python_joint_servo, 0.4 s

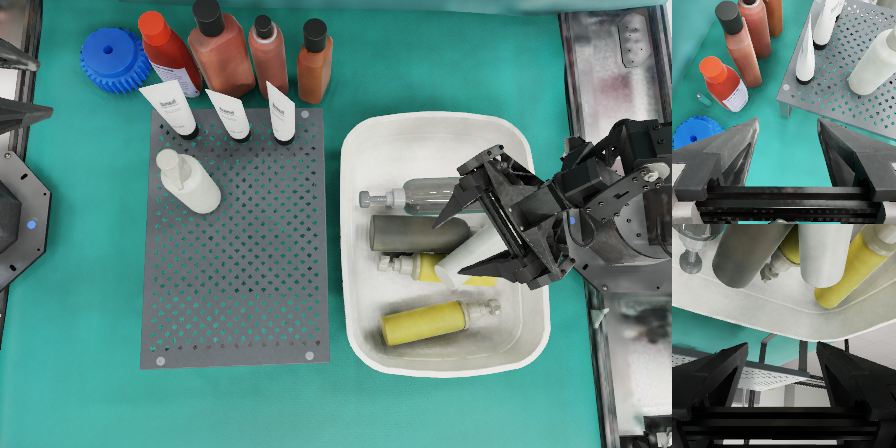R joints -1 -30 52 -155 -39 -48, -50 -180 161, -25 52 -82, -86 -50 -5, 57. L joints 22 -58 47 -1 54 1, 80 261 278, 26 -68 -68, -93 -36 0, 46. Camera -127 -8 691, 18 -5 -98, 0 -100 5
right.servo_j([-0.018, -0.527, 0.905, -2.701, -0.683, -0.833])
right.gripper.move(0.057)
left.servo_j([0.379, -1.016, 0.825, -0.018, 0.935, 0.015])
left.gripper.move(0.046)

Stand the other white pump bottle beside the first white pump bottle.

right.servo_j([-0.012, -0.535, 0.936, -2.799, -0.812, -0.801])
left.gripper.move(0.047)
